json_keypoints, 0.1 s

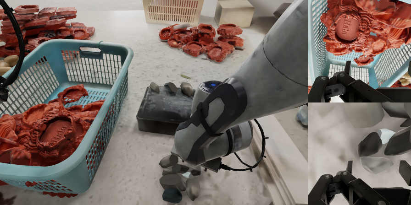R 403 -129 17, 0 0 -100, 50 87 0, 75. L 344 366 390, 47 1 -88, -2 100 0, 88. Camera -4 36 672, 75 -4 -66, -5 -100 0
{"right": {"points": [403.0, -128.7, 136.7, 379.0, -170.0, 16.8, 426.4, -87.7, 16.6]}, "left": {"points": [288.1, 364.5, 496.2, 343.4, 419.7, 390.3, 345.3, 311.4, 390.2]}}

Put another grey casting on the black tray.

{"right": {"points": [402.9, -128.1, 137.0, 389.0, -152.1, 17.1, 416.5, -104.2, 17.0]}}
